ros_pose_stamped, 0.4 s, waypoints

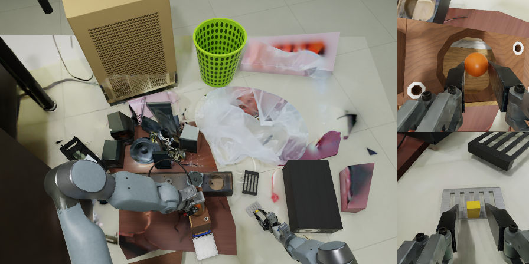R 434 -292 7, 67 49 -56, 59 -81 0, 31. L 385 17 287, 14 -35 -93, -93 -38 0, 24. Camera 74 -16 1528, 48 3 -88, 2 -100 -2
right_pose: {position: {x: 0.4342, y: -0.2922, z: 0.0074}, orientation: {x: -0.839, y: -0.274, z: -0.448, w: 0.147}}
right_gripper: {position: 0.0311}
left_pose: {position: {x: 0.3853, y: 0.0167, z: 0.2872}, orientation: {x: 0.815, y: -0.548, z: 0.158, w: 0.107}}
left_gripper: {position: 0.0239}

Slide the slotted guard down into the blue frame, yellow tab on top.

right_pose: {position: {x: 0.4347, y: -0.2939, z: 0.0056}, orientation: {x: -0.841, y: -0.269, z: -0.447, w: 0.144}}
right_gripper: {position: 0.0015}
left_pose: {position: {x: 0.3852, y: 0.0168, z: 0.2791}, orientation: {x: 0.814, y: -0.549, z: 0.159, w: 0.102}}
left_gripper: {position: 0.0379}
